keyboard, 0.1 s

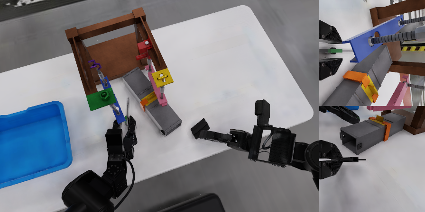R 152 762 178, -69 66 29, 68 73 -6, 3. L -121 786 239, 0 50 87, 100 0 -1, 27. Camera 817, 0 94 35, 100 0 0

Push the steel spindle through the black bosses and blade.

R> a13 s6 k2 j3 x3 L> x1
